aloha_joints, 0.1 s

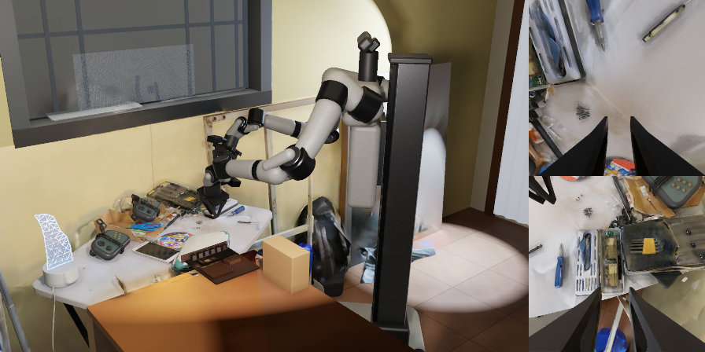R joints -6 32 -9 -122 -23 53 -74, 507 -154 135, 30 50 -82, 86 -51 0, 29. L joints -30 34 -43 -91 -37 -8 -71, 478 69 56, 2 -27 -96, -76 62 -19, 23. Camera 71 1853 856, 12 -93 -34, -99 -13 0
[-0.522, 0.586, -0.746, -1.587, -0.641, -0.147, -1.235, 0.26, -0.101, 0.554, -0.149, -2.123, -0.403, 0.925, -1.286, 0.32]

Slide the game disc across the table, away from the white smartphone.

[-0.476, 0.580, -0.655, -1.560, -0.536, 0.035, -1.199, 0.26, -0.101, 0.554, -0.149, -2.123, -0.403, 0.925, -1.286, 0.33]
